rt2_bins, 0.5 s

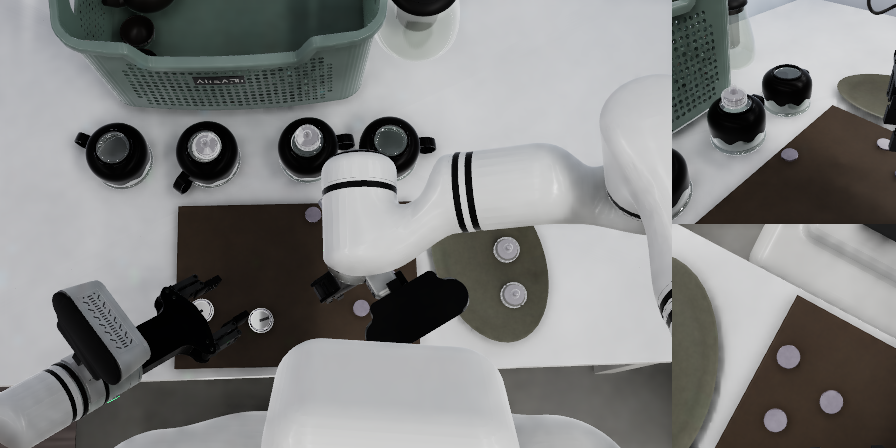R 236 -4 83, 0 0 -100, -49 87 0, 33. L 217 143 81, 47 -64 -60, -80 -60 2, 40. Camera 71 21 1014, 24 -1 -97, -4 -100 0

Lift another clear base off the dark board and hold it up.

0 128 128 128 128 127 128 109 109 118 117 125 122 120 78
